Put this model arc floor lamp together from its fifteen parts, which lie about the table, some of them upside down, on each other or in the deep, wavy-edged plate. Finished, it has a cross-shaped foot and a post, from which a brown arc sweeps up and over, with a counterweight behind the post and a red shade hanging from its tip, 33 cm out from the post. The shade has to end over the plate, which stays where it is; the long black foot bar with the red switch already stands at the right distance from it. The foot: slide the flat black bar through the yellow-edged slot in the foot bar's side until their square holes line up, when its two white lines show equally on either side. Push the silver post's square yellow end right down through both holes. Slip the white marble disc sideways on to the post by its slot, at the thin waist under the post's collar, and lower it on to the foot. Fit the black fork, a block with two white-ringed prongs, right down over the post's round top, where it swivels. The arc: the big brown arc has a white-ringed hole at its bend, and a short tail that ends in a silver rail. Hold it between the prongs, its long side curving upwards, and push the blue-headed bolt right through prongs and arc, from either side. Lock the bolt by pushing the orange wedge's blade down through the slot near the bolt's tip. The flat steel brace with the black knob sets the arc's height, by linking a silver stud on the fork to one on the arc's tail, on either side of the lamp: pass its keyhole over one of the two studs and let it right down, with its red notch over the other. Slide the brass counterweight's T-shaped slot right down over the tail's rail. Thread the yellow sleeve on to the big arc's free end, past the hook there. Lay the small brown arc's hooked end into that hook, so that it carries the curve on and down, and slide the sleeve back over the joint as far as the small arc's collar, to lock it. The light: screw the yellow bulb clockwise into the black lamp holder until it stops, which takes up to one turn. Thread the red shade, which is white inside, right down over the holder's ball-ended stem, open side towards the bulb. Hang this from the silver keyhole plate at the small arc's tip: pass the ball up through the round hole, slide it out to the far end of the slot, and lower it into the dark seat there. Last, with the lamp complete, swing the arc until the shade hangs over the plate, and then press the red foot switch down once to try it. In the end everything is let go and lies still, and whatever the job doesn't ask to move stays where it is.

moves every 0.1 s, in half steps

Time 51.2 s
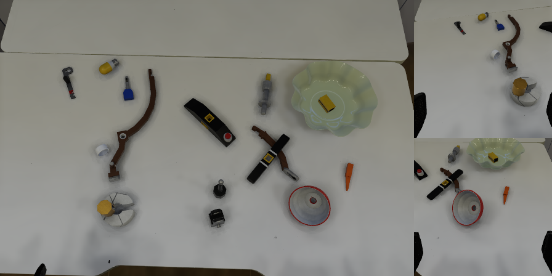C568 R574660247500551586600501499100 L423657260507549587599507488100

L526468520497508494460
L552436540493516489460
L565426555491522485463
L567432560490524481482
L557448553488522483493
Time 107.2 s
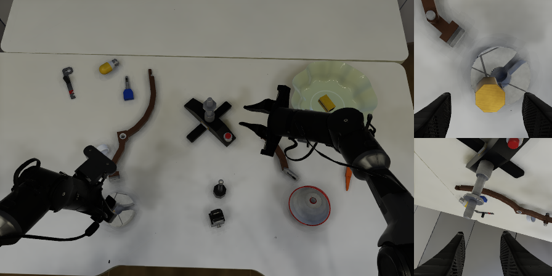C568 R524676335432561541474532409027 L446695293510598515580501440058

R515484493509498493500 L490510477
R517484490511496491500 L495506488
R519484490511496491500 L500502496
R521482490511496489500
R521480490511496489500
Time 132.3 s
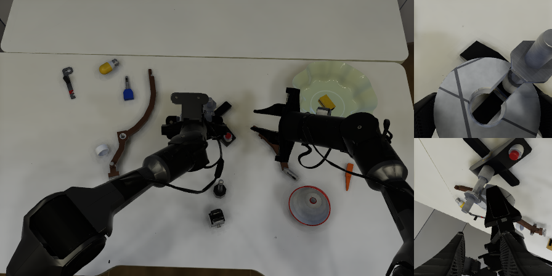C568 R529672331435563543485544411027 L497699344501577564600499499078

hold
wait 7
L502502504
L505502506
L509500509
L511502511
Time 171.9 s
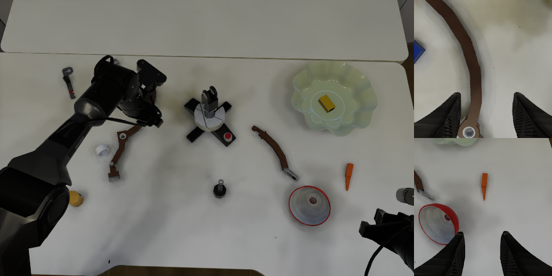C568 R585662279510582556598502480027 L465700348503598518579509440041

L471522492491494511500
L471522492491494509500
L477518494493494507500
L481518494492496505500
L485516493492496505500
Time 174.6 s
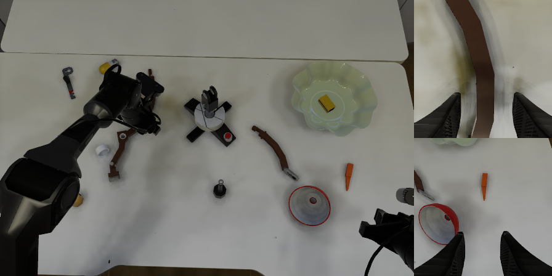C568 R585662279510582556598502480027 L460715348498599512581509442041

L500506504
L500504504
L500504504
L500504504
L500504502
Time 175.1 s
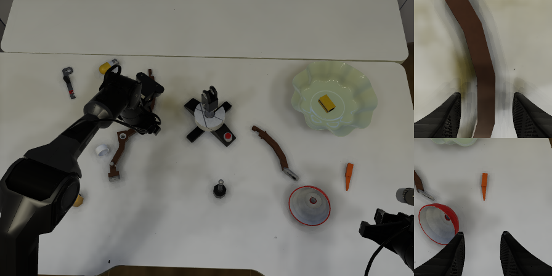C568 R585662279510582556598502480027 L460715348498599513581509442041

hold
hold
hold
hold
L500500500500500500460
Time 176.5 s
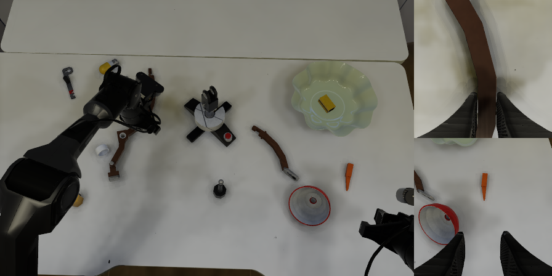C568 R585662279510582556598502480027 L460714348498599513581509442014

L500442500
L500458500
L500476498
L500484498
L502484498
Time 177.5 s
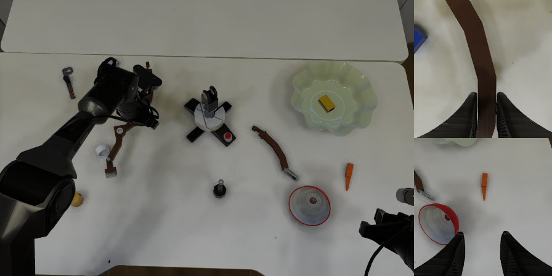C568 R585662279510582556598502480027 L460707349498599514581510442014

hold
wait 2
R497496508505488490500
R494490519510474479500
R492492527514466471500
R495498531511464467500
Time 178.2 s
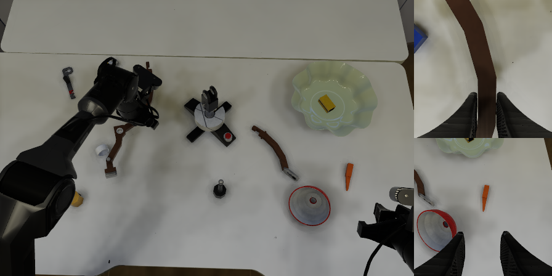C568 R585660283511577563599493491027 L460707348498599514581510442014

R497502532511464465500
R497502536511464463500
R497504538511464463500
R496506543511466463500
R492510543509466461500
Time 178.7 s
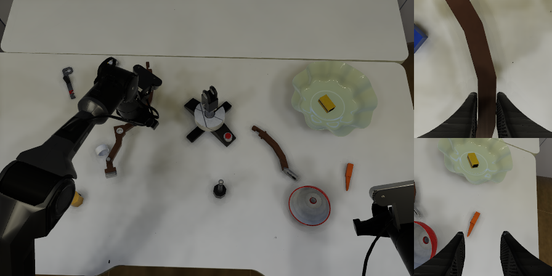C568 R584658290512566574594468513027 L460707348498599514581510442014

R490512545509466461500
R486512545509466463500
R484512546509466463500
R478512544509464463500
R474514542509464465500
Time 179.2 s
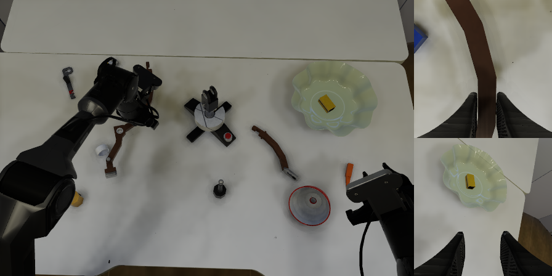C568 R581657300510556582578444529027 L460707348498599514581510442014

R469516539509464465500
R465516537509462467500
R459518536509462467500
R457516534511460467500
R458518526510464473500 L511474493504510498490
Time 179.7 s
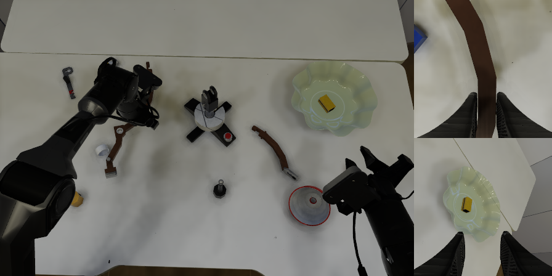C568 R574658308499548588553426541027 L460707348498599514581510442014

R460518520508468477500 L525448484508518495490
R463520515506472479500 L532432477509524491490
R461520513506470479500 L537430469509528491490
R457522512506470479500 L537434463509532491490
R460520507505472484500 L531446467507528493490
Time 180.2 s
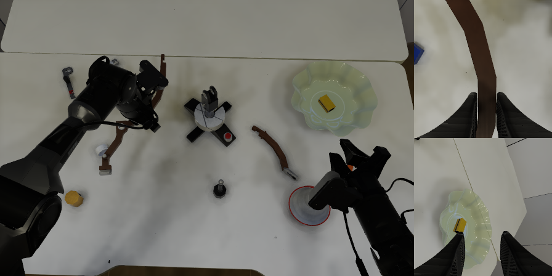C568 R566659312487542590533416543027 L466692343506598520569510429014

R456522506507470483500 L533446467509530491490
R452524504506468481500 L535444465511532491490
R458524502505474486500 L531456469509528493490
R456522498507470483500 L533454467511530493490
R449524496509466483500 L537452463511534491490
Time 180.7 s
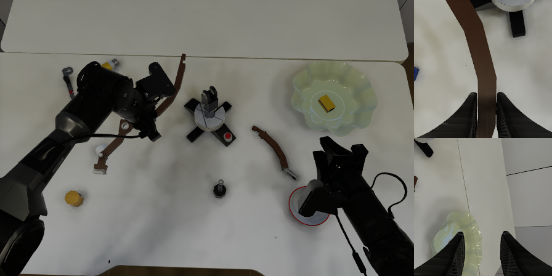C568 R557660313474537589515410542027 L473681336515596524553513416014

R457522496507472485500 L529464469509526493490
R453524492507470485500 L531462467511528493490
R447524487509466485500 L535460459511532493490
R438526481511460483500 L538458451513540493490
R434526476513456483500 L542458446513544491490
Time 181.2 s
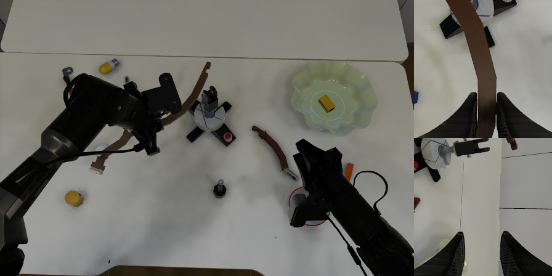C568 R546661311457533584495406534027 L479671327525593526532517407014

R433524470515456485500 L542466446513544493490
R433524466515456487500 L540472446513544493490
R436522459517456486500 L539480444512544495490
R438520455517456486500 L537486445512544495490
R440518451517456488500 L535496443510544495490
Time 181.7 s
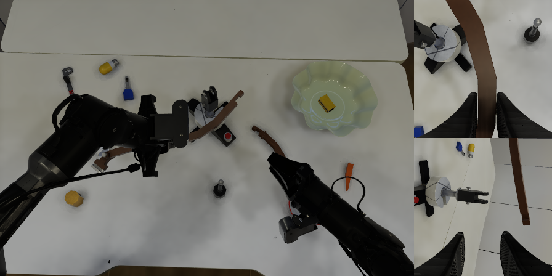C568 R535662306437527573479404518027 L486665316536590524504524403014

R441518447517454490500 L535504441510544495490
R447516444517456492500 L533514443506542497490
R455512446516462495500 L528518447504538498490
R466512455512470495500 L523518460504530498490
R477512462508478497500 L517520468502524498490
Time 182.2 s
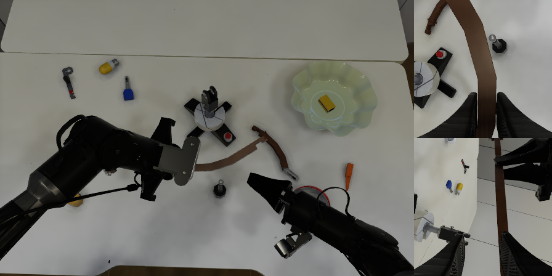C568 R524661296420522556471404496027 L491666304542589515476527407014

R481514469506482499500 L514520475500518500490
R486514473504486500500 L510520479500514500490
R488514477502488500500 L509518483500510500490
R490514479500490500500 L507516485500508498490
R490514481500490500500 L507514487500508498490
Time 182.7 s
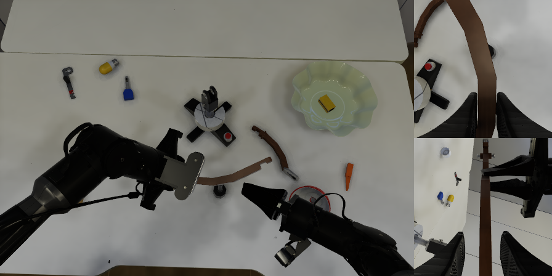C568 R521661291415519549472405486027 L493669299543590510465527411014

R490514481500490500500 L507514487500508498490
R490514481500490500500 L509514487498508500490
R495516484498494500500 L507512491
R497516490496496498500 L506510495
R499516494494498499500 L504508498
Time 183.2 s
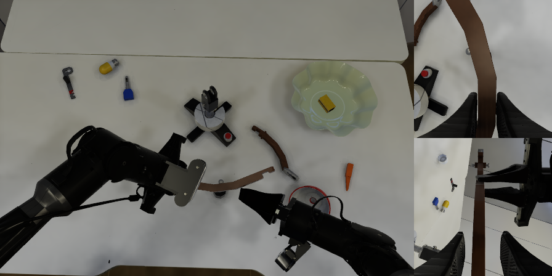C568 R520661289412518545472406482027 L494670298543590508460527413014

R499516494494500501500 L502510500
R500514496492500501500 L502510500
R500514498492500501500 L502508500
R500510498494500501500 L500508502
R500508498 L500506502
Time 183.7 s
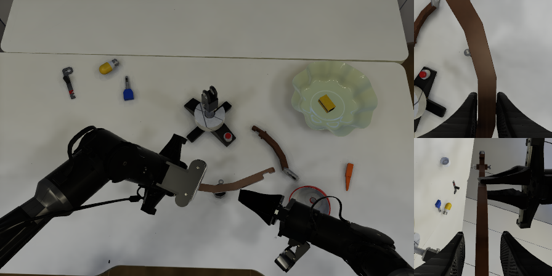C568 R520662289412519544472405484027 L494671297544590507460527412014

R500504498 L500504502
hold
hold
hold
R487504507
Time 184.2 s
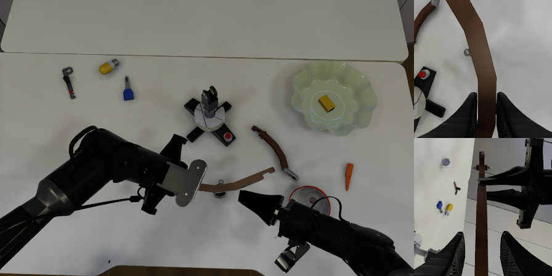C568 R519663289412519544472405485027 L494671297544590507460526412014

R475506514500502500500
R479504516
R482500524
R480496526
R480496528
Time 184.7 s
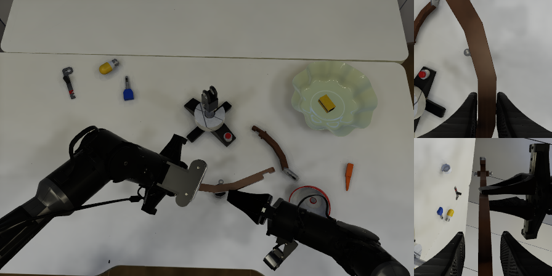C568 R514665290412520543473405487027 L494671297544590507460526412014

R486494523
R490494521
R488496521504504500500
R490496519
R490494519
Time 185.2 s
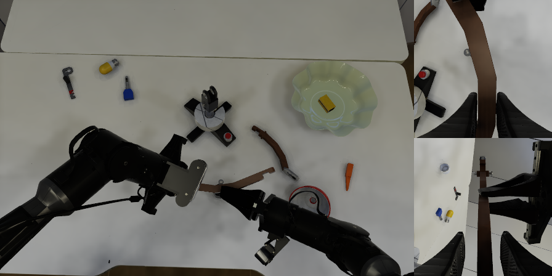C568 R512665291412519543473405487027 L494671297544590507460526412014

R490494519
R492494519
R495494516504502500472
R499492514504502500472
R501492512504502500486
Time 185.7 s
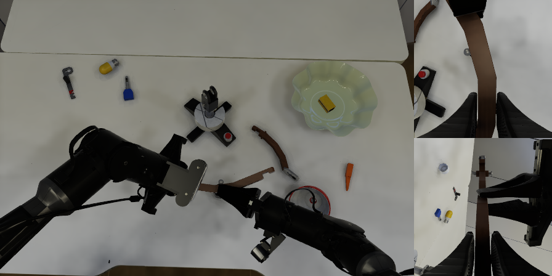C568 R510665292412519543473405487012 L494671297543590507461526412014

R501494512504502500489
R501492510504502500489
R501494510504502500489
R501494508
R501494506
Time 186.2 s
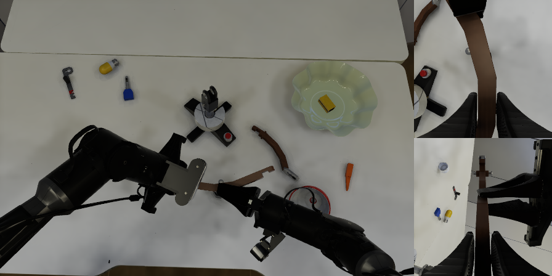C568 R510665293412519543472405486012 L494671298544590508461527412014

R500496504
R500496504 L502500496
R500496504 L502500496
R500496504 L502500496
R500496502 L502500496
R500496502 L502500496
L502502496
L502502496
L502500496
L502500496
hold
L502500498500500498514
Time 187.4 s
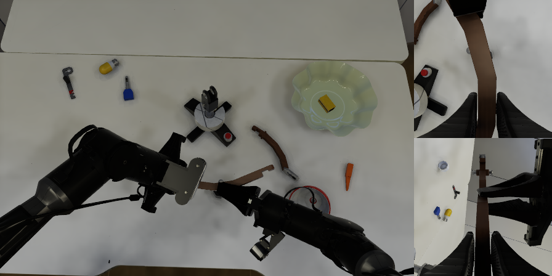C568 R510665293412519543472405486011 L494671298544590508461527412014

L502500498500500498514
L502500498500500500511
R501502494 L494502503
R501502494 L492502505
R502504496 L492502505
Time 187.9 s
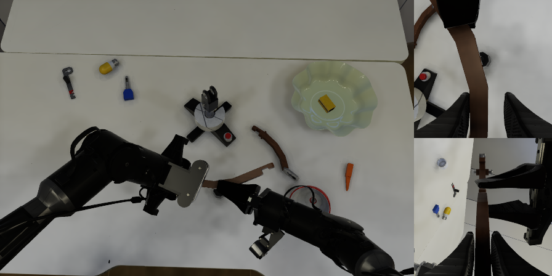C568 R510664294412519544472405486011 L495671297544589507461527412026

R502502496 L492502505
R500502496 L492502505
R500502496 L494502505
R502502496 L496500502
L496500502
L496500502
L498498502
L498498502
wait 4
L490478499
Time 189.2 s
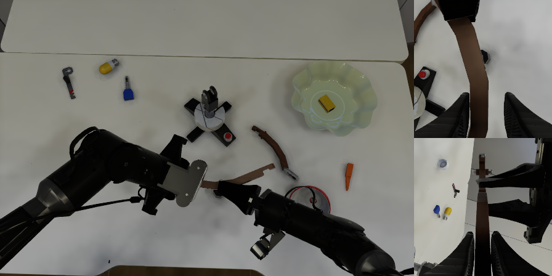C568 R510665294412519544472405486011 L494671297544590508461527412027

L480458498
L472442496
L472436496
L473454510502486500525
L476472524504470502525
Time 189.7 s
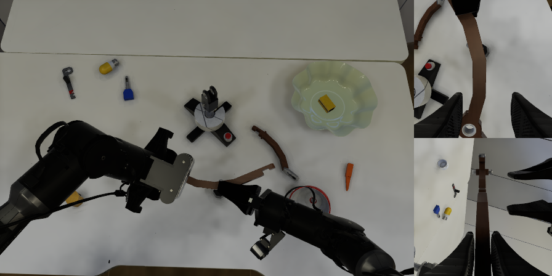C568 R510665294412519544472405486011 L489662297543590508462527412038

R525488510494514501490 L477486534504458500513
R550476520490526503490 L479486540506456497500
R556478523490528503490 L487488535508464497500
R565478531488534505490 L487494537506464497500
R573478534486540505490 L484496542506460495500
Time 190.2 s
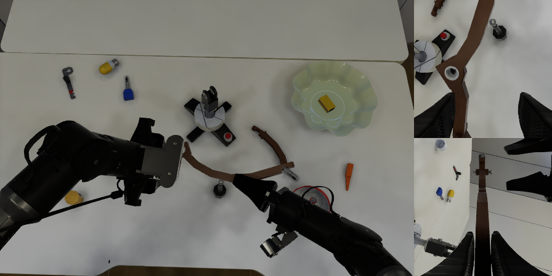C568 R518659297419519556473404493012 L484660303537590522487528405051

R561484529486534505490 L489498535506468495500
R563482535486536505490 L487496537508466495500
R570480540486538505490 L485496539507462493500
R559484535488534505490 L487496535507468493500
R560478543490536505490 L485498539507466493500
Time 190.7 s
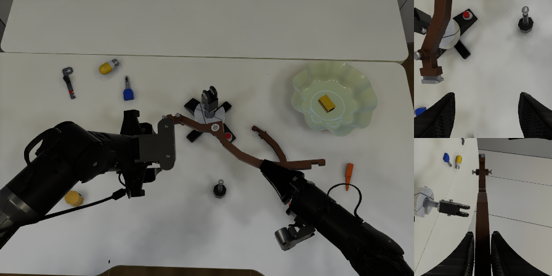C568 R530656302433521571476403507012 L480660309532589532509531405051

R565470553491538507490 L486500543507464493500
R558470547493534507490 L489500537505468494500
R560468549491536507490 L486502541507468493500
R565464553491538509490 L484506546507464493500
R558468545493534507490 L490506541505470494500
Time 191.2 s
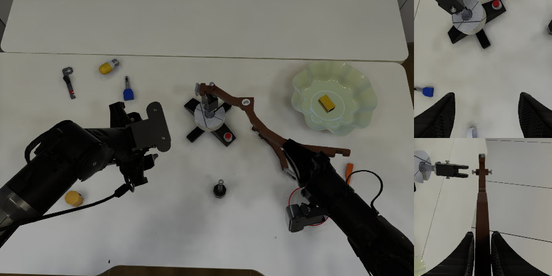C568 R540651309447524582482403516012 L476660315527587541529533410051

R560466549491536509490 L488510545505466494500
R563462553491540511490 L486512549507464491500
R552468546491534509490 L490510543507470491500
R550466550489536511490 L488512547507468491500
R551464556487538513490 L486516551507464491500
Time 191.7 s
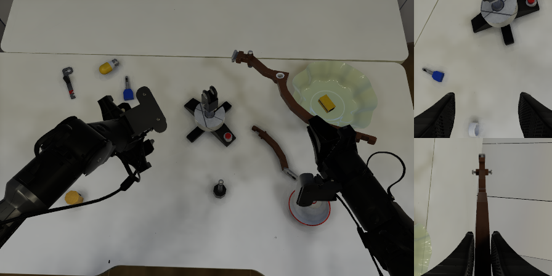C568 R552644319469526591493403525012 L472662323518585550551535421051

R540474547489530511490 L492512543507470491500
R536478549485530515490 L490512549509468489500
R535478553483534517490 L487516555511464487500
R533474559480538522490 L484524566511458485500
R529476560478540524490 L482530568511456485500
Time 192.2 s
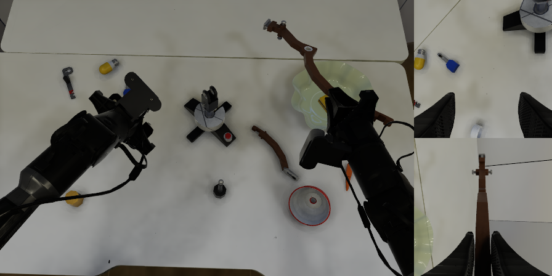C568 R559637328485530594508405532012 L468665331510582556569535437051

R517484555474538528490 L482534570513456483500
R504492552473536530490 L484534572514456481500
R488500545471532533490 L484540574514456479500
R475506538469530533490 L484546574512458479500
R462514529469524535490 L486552573512460477500
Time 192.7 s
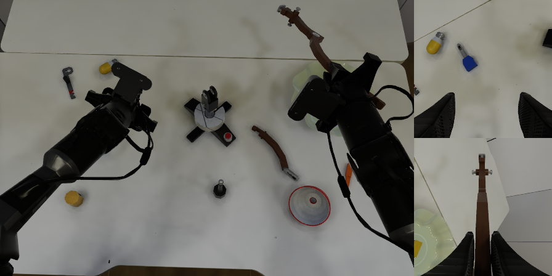C568 R559634339499544590535416541012 L462675343498578562589530465051

R454518522469522535490 L488554571512462477500
R463518515476514526490 L495538553510474481500
R459520510476512524490 L494542549508474481500
R450520506476510524490 L492550551508474479500
R454516504478510522490 L496548547508476479500
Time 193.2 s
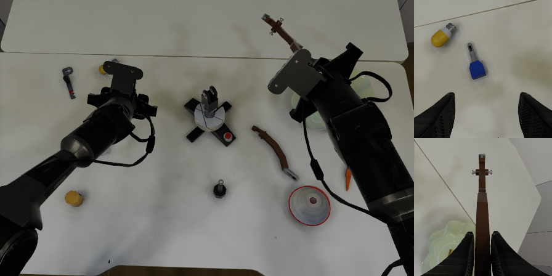C568 R549636342498559581557434549012 L457687354491576565598520490051

R448518499478508526490 L492556547506476479500
R442520497476508528490 L490560547504474478500
R446518497478506526490 L494554543504478480500
R441518491476504526490 L488560541504476478500
R437516487476504528490 L486564541504474478500
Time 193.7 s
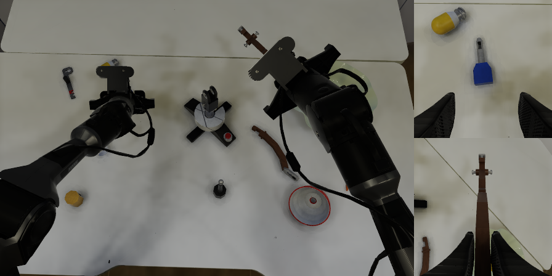C568 R539639341491568572570453554012 L453700361488576563599508509051

R445514487478504526490 L489556537502478480500
R436512483477504530490 L496534524503486486500
R430512480475504532490 L505512516503496492500
R446510483480502524490 L509500511503500494500
R448506480480502526490 L513498511
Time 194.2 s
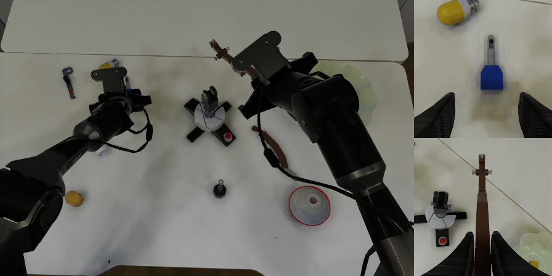C568 R528640338479574564579474556012 L450705364486577562598503519051

R450502480480502526490 L513500509
R454500480482502526490 L513500507
R460510483486502521490 L508502505
R471520486489500515490 L504502504
R477524490491500511490
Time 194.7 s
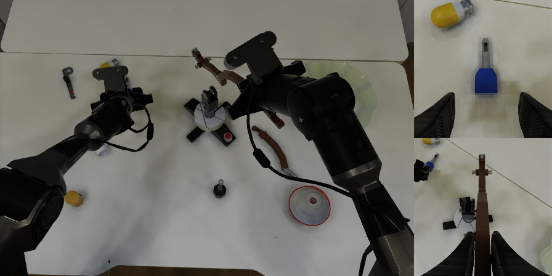C568 R521641335469576558583492555012 L452705365488576563598501517051

R481524494493500509490
R481516494495500508490
R481514494497498506490
R481514494497498506490
R483508493497498506490
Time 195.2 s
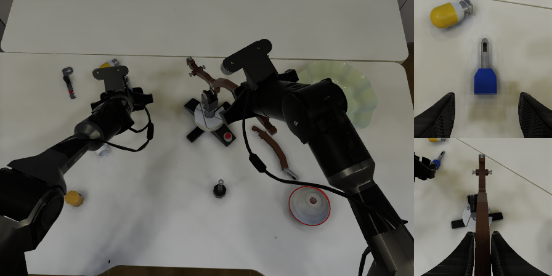C568 R519646334467577555584498554012 L452705365488576563598501517051

R488504495
R492498497
R494498497
R494498497
R494498497
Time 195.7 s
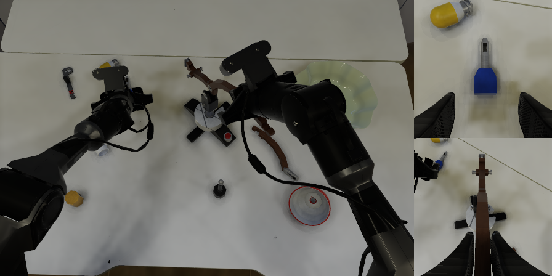C568 R518646334466576554584500554012 L452705365488576563598501517051

R494498497
R496498498
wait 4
R500500502
R498502502
R498506502
R498508504
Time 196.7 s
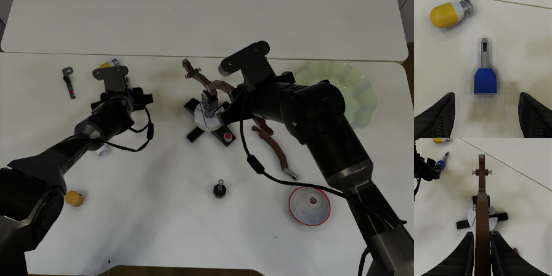C568 R517646334465576554584500554012 L452705365488577563598501517051

R498508504
R498510502
R498510500
R498510500
R500508502
R500508502
R500508502
R500508500
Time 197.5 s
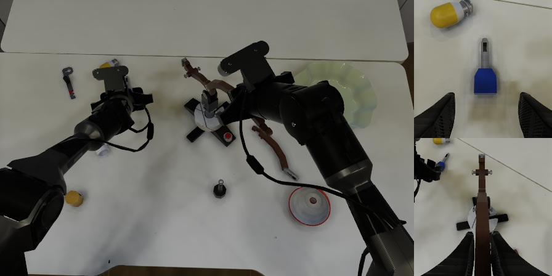C568 R517646334465576555584500554012 L452705365488577563598501517051

R500506500
R500504502
hold
hold
hold
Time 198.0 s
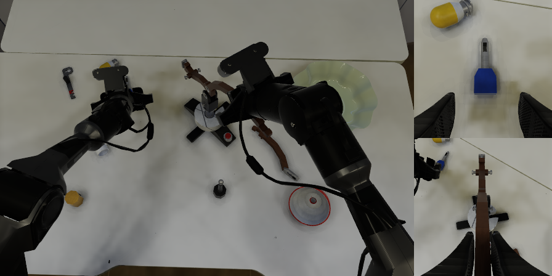C568 R517647334465576554584500554012 L452705365488577563598501517051

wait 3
R500498500502502500490
R502496502
R502500502
R504502500
R502504500
